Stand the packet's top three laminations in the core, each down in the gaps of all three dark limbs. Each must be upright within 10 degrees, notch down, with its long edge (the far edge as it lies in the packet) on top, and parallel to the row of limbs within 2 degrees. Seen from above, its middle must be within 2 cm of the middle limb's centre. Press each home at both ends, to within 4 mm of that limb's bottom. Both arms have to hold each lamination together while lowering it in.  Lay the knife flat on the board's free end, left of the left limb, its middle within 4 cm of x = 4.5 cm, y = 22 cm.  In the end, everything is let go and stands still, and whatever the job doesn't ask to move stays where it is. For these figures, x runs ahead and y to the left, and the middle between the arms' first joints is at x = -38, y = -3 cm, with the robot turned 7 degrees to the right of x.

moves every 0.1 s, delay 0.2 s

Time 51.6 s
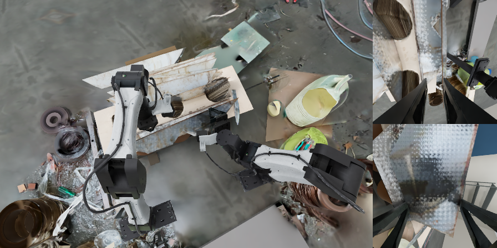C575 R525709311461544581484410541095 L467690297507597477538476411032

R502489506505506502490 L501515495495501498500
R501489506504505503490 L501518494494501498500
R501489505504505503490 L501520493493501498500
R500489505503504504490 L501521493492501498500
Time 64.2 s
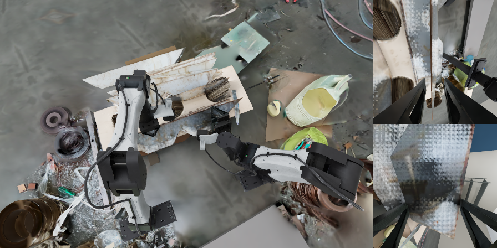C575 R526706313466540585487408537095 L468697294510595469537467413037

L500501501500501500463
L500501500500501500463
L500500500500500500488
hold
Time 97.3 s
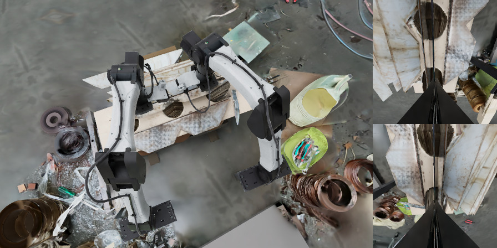C575 R515692337500600501462499593002 L461691315498600497538498408002

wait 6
R499498504501500500499 L498501504502500500499
R497496508503501501499 L497502508503501500499
R496497512504501501499 L495503511504501501499
R494499515505501501499 L494505514504501501499
R494501514504500501499 L494507514
R494503512 L493509512
R494504510 L494510510
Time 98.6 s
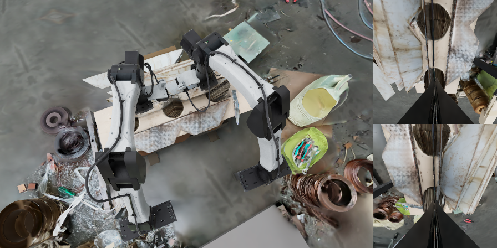C575 R515693339500600502463498593002 L460692317498600500538501407002

R495505508 L494510507
R496506505501500500499 L495512505
R496509504 L495515503500500500499
R496509504 L495515503
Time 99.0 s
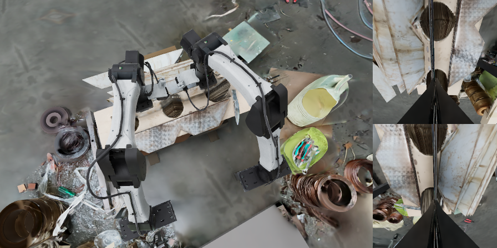C575 R515695340500600503463497593002 L460693318497600500538501407002

R496510504 L495513503
R496511504 L495513503499500500499
R497511504500499500499 L495513503
R497511503 L496513502
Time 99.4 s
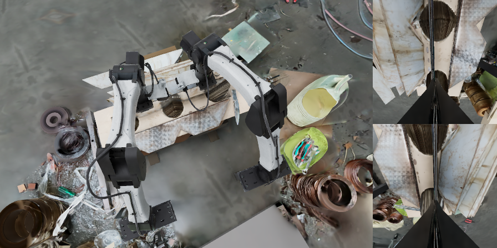C575 R515697340500600503463498593002 L460695319498600500538501407002

R497511503 L496515502
R497511503 L496514502
R497507503 L496510502
R497505503 L496508501
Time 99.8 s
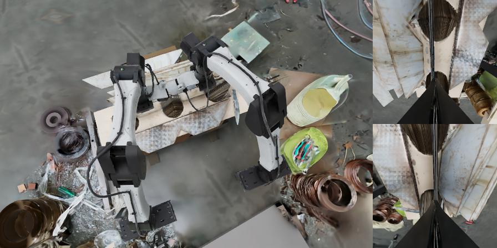C575 R515699340500600502463498593002 L460698319497600499538500407002

R497504503 L496508501
R497504503 L496508501
R497504503 L496508501
R497504503 L496506501
R498504503 L496506501
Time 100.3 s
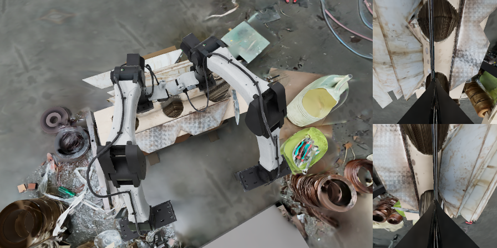C575 R515700340500600502463498593002 L460698319498600499538500407002

R498504503 L496506501
R498504503 L496506501
R498504502 L496506501
R498504502 L496506501
R498504502 L496506501
R498504502 L496506501
R498504502 L496506501
R498504503 L496506501
R498500503500499500514 L496503501499500500514
R498497503500498500507 L496500501499499500506
R498496503500499500505 L496499501
R498491503 L498498499
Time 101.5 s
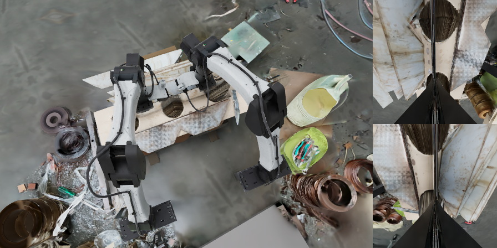C575 R515700341500600502461499592010 L459698320499600501539502408009

R499486502501503501508 L500500497497501501510
R498485502502503502507 L500502495496502501510
R499486500502503502511 L501503493496502501512
R500485498502503502508 L501504492496502501508
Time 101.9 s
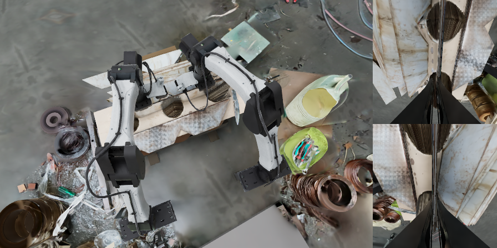C575 R514702341501600501459499591015 L458696321498600504540504409014

R501485498502504501500 L501504492496502501500
R502485497501504501500 L501504491495502501500
R502485498502504501500 L501504490495502501500
R501485499502504502500 L501504491495502501500
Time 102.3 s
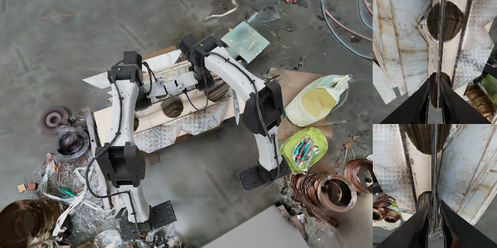C575 R514702341501600501459499591022 L458696321498600504541504409021

R501485498502504501500 L501504491495502501500
R501485497501504501500 L501504493496502501500
R501485499502504502500 L501504495497502501500
R499486500502503502500 L500504497498502501500
R499486501503502502500 L500504497
R499487502503501502500 L499504497
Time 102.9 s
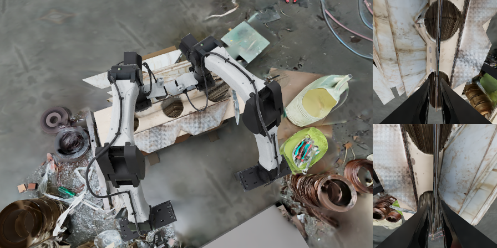C575 R515701341501600500461500592022 L459696320498600502541502409022

R498489502503501502500 L499503498
R499494501 L499502499
hold
hold
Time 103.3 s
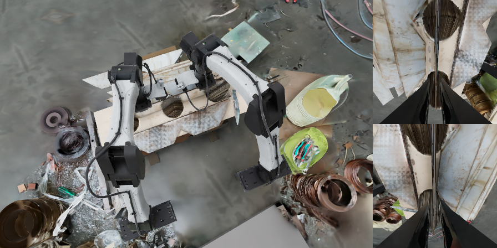C575 R514698341499600503462497592022 L458697320498600501540502408022

hold
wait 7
R500510499498500499500 L500507500499500499500
R500518499497500499500 L501515499498501499500
R501526498497500499500 L501522498
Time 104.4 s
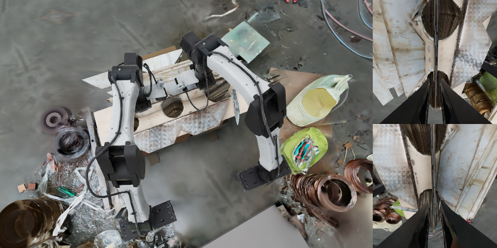C575 R514698341499600503462497593022 L458698319498600500539501408022

R502533498497500498500 L501524500
R503530496496500498500 L501517501
R502524497496500498500 L501511502
R502519498497500498494 L500504504501500499494
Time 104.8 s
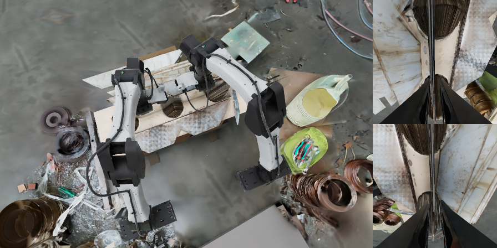C575 R514703341499600503462497593022 L458706318498600496539498408022

R502517499497500498494 L500502504501500499494
R502517498496500498487 L501500503501500499487
R503516498496500498490 L502500502501500498490
R502516498497500498500 L503500501
